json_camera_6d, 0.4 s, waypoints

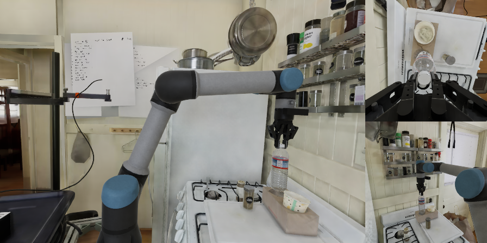R 429 99 773, -6 100 7, -99 -5 -12, 25. Camera 495, 5 -100 -8
{"arm": {"position": [0.429, 0.099, 0.773], "rotation": [0.119, 0.081, -0.990, -0.991, -0.046, -0.123], "gripper": 0.025}}

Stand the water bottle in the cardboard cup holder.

{"arm": {"position": [0.428, 0.125, 0.774], "rotation": [0.118, 0.082, -0.990, -0.992, -0.045, -0.122], "gripper": 0.000}}
